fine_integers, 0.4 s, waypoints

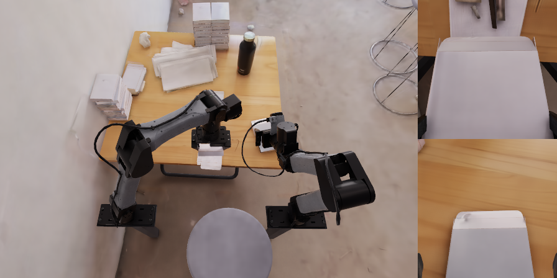R 341 -230 66, 82 19 -54, 22 -98 0, 98. L 217 2 143, -7 2 -100, 3 -100 -2, 86. Camera -177 -8 956, 47 2 -88, 1 -100 -1
34111,-22966,6570,-26456,-2959,-14519,9772,21750,180,14299,-31217,-431,1060,8574

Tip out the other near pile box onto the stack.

34080,-22992,6549,-26439,-2918,-14559,9820,21636,390,15602,-31303,-635,455,8366
